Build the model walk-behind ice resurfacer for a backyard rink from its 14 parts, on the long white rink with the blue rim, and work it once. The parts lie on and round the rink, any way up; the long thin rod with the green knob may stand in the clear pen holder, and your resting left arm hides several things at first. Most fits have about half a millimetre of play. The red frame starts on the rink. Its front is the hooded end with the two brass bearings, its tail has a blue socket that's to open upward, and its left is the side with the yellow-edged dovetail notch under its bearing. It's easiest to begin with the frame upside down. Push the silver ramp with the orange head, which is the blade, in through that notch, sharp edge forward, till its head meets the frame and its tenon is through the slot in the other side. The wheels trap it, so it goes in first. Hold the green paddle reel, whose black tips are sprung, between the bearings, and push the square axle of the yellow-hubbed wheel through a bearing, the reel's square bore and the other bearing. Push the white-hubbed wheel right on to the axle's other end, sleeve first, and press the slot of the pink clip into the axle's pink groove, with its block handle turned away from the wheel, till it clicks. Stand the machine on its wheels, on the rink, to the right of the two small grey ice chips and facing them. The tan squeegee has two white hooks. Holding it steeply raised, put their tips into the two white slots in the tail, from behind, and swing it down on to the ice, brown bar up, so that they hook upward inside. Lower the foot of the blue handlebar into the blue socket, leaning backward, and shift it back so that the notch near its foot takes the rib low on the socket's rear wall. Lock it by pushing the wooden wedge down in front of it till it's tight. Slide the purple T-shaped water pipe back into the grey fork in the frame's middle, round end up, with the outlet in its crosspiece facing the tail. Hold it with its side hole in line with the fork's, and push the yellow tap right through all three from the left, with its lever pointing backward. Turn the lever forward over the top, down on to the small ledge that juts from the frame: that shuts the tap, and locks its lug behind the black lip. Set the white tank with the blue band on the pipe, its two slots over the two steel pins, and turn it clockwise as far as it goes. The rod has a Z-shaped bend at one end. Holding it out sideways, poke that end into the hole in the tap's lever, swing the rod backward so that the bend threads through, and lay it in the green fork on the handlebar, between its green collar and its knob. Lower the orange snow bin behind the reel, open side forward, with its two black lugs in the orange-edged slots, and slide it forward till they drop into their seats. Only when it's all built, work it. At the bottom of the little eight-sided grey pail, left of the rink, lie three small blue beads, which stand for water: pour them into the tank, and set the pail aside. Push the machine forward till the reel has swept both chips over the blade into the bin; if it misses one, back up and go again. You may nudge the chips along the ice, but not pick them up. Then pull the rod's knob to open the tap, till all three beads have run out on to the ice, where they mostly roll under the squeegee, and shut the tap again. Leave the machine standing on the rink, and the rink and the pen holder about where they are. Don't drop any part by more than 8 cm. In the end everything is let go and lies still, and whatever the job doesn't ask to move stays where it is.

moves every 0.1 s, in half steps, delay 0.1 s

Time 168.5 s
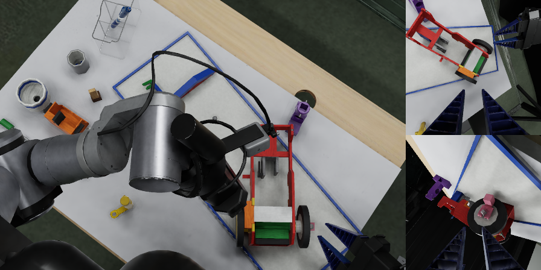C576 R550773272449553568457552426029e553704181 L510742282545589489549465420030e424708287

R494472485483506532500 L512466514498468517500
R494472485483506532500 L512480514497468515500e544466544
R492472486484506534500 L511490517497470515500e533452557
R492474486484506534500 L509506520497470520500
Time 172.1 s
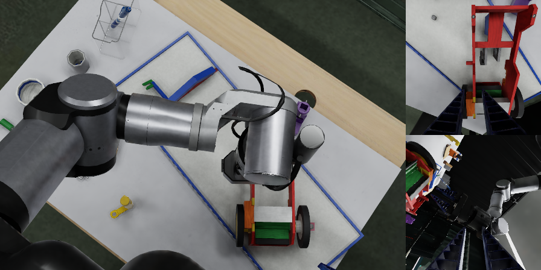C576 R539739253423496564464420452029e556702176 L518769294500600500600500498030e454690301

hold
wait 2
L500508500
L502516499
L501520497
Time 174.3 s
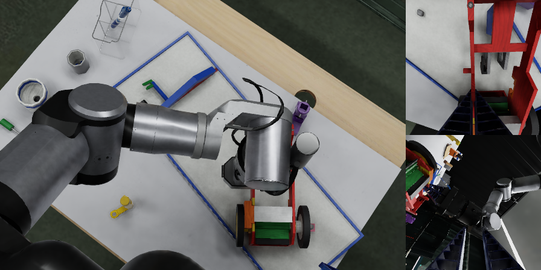C576 R540739253423496564464420452029e556702176 L519780293500600500600500497005e456692298

L499500503500500500495
L499500503500500500495
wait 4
L498470501497496499495
L497440499493494499495
L506432494492496498495
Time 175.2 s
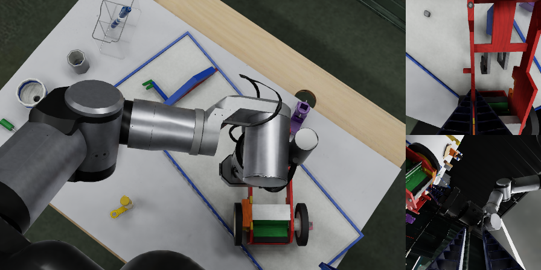C576 R540739253423496564464420452029e556702176 L517777294499600498600501500005e455691300

L507452487482488496495
L500472487473480496495
L494482489471476497495
L493484488471476497495
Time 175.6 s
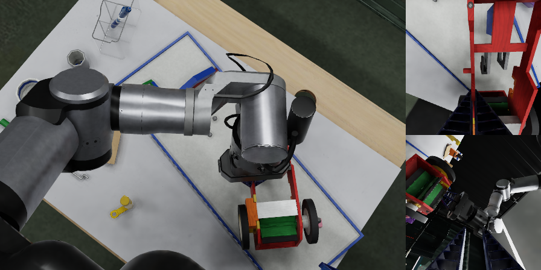C576 R540739253423496564464420452029e556702176 L517768292502599483599500510005e452689303

L495484487470478498495
Re508492494 L496484488470478498495
Re509492495 L494484489470476498495
R496502497 L493482488470476498495
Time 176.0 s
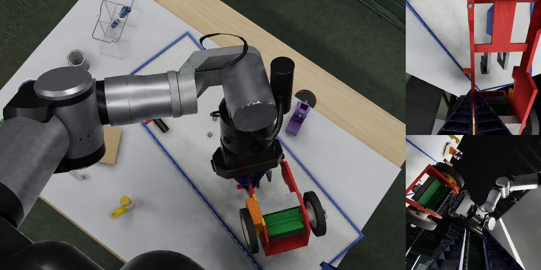C576 R540739253424496564464420452029e557701176 L516765289508593463596503527005e447690304

L493482488471478497495
L495482487470478495495
L495484487469478496495
L493484488470476498495
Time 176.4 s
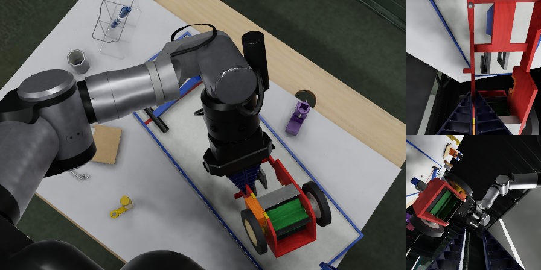C576 R540739253423496564464420452029e557701176 L514761287517582446591508541005e442693303

L494482489470476498495
L495482487470478498495
L496482488470478498495
L493482488469476496495
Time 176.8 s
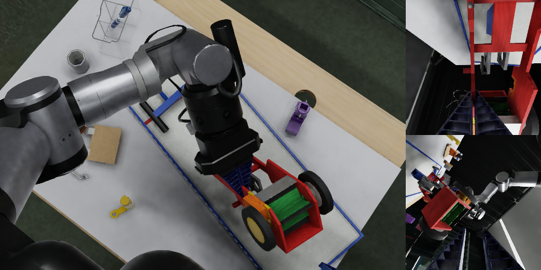C576 R540739253423496564464420452029e557701176 L513758285528568433583518553005e438696302

L493482488469476496495
Re510492497 L493482488470478498495
Re510492497 L496480488470478498495
L496482488469478496495
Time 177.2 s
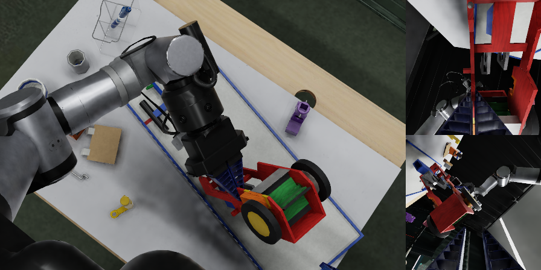C576 R540739253424496564464420452029e558700175 L511755283541552425573530561005e432699299

L495482487469478496495
L495480487469478496495
L495480487469478496495
L495480487470476498495
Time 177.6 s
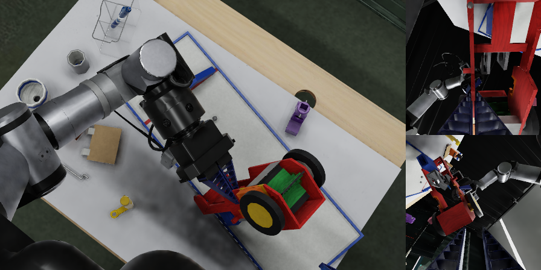C576 R540739253423496564464420452029e558700176 L510752281555534424563543565005e427703294

L495480487470476498495
L495478487470478495495
L496478488469478494495
L496478488469478494495
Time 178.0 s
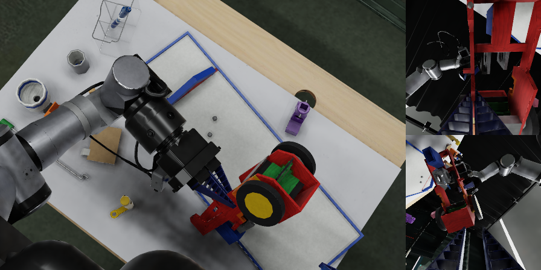C576 R540739253423496564464420452029e558700175 L509749279568517429552557564005e420708287

R476500519 L496480488473482496495
R452500537 L497480490478484496495
R438500537 L498480492480484497495
R440500536 L498482492480486497495
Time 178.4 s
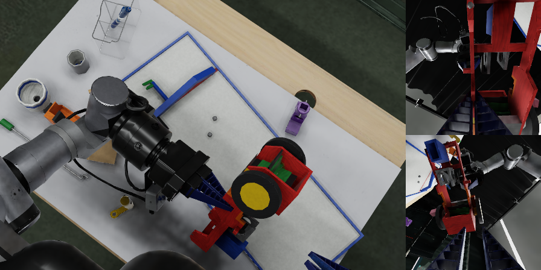C576 R534739259424497564463420452029e556701175 L507746277578504437544567559005e415711279

R440500536 L498482492479486495495
R445500534 L498482492481486494495
R465500519 L499486494489492497495
R474500514 L500486496492494498495
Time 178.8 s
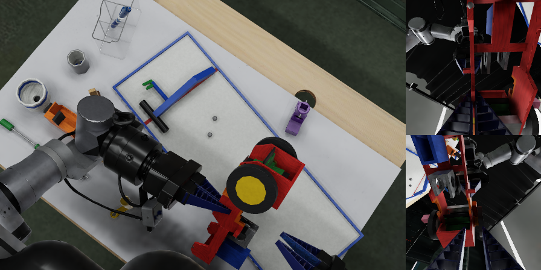C576 R523739266423496564464420452029e553704174 L506744276584496445539575554005e412712272

R473502517 L503484496491492496495
R470500516 L502486495489494497495
R477502512 L500486496491496496495
R481504508 L501488497494496497495
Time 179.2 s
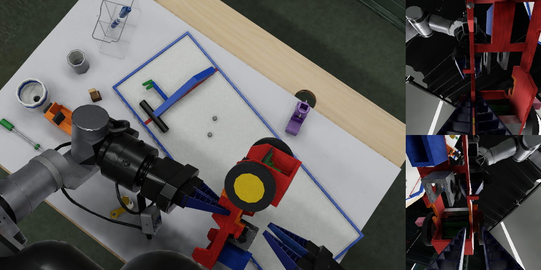C576 R518739270423496564464420452029e551705175 L506743276586492450537578551005e410713269

R485502506 L501490497496496497495e489498497
R488500507 L501488497496496497495e490498498
R488502507 L499490494
R487502505 L502490495495500496495
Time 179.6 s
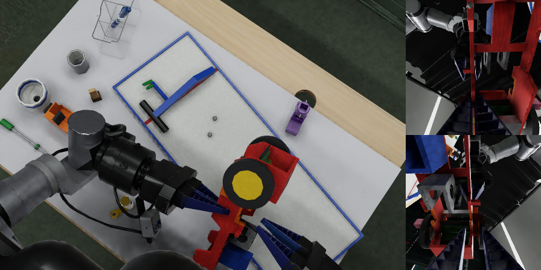C576 R516739272423496564464420452029e550706176 L506743276588491453535579550005e409713267

R487502505 L503488496495498496495
R490502503 L503490496
R496502500 L501490497
L502490499
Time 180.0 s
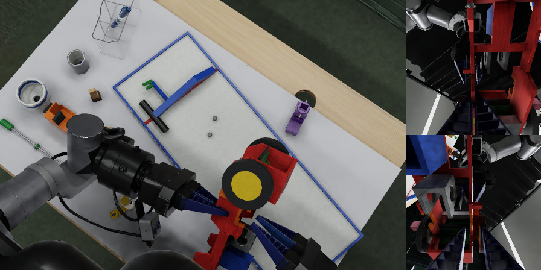C576 R514739273423496564464420452029e549706176 L506743275588489454535580548005e408713266

L502490499
L502490499
L504490498
L504490498
L502490499
L502490499
L504490498
L504490498
L502490499
L502490499
L504490498
L504490498
L504490498
L502490499
L502490499
L502492499
L502492499
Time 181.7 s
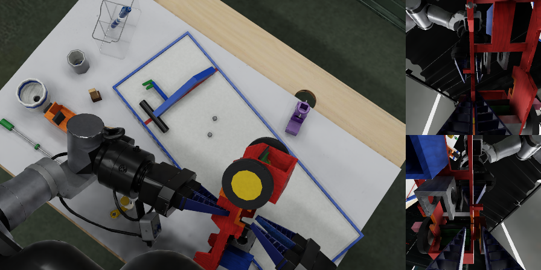C576 R514739273423496564464420452029e549706176 L506742275588489454535580548005e408713266

L501494497
L501496497
hold
hold
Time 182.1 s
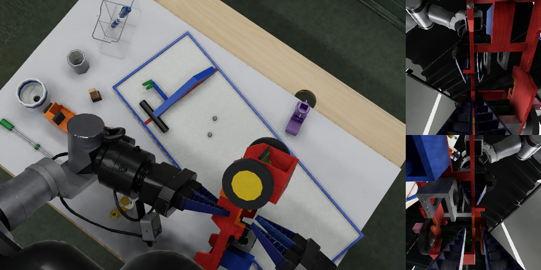C576 R514739273423496564464420452029e549706176 L506742275588488454536580548005e408713266

R486500512
R475502520
R474500519
R482498517
R483496516
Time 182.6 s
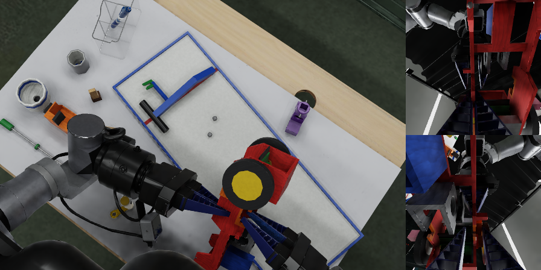C576 R510740276423496564464420452029e548707177 L506741275588488454536580548005e408713266

R485496515
R488498511
R490498510
R488498511
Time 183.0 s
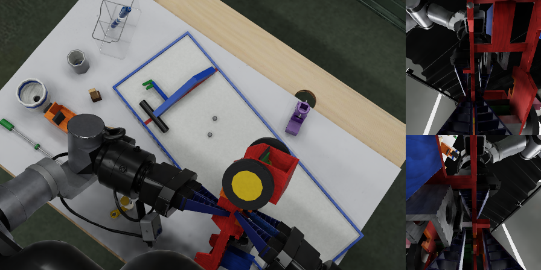C576 R507739278423496564464420452029e547708178 L506741275588488454536580548005e408713266

R491498509
R495498507
R495498507
R496498505500500500471
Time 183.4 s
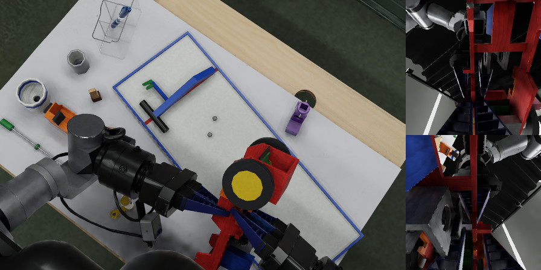C576 R505739279423496564464420452029e546708179 L506741275588488454536580548005e408713266

R498498501501500502471
R501500502500500500485
hold
hold
